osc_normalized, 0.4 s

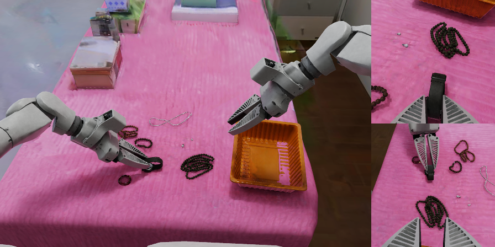R 594 -71 183, 0 64 -77, 100 0 0, 33. L 581 192 30, 14 -66 -74, -96 -29 8, 20. Camera -57 21 805, 72 5 -69, 5 -100 -2

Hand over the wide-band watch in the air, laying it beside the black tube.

[0.000, 0.000, 0.000, 0.000, 0.000, 0.000, 0.41, 0.002, 0.005, 0.001, 0.004, 0.006, 0.004, 0.87]
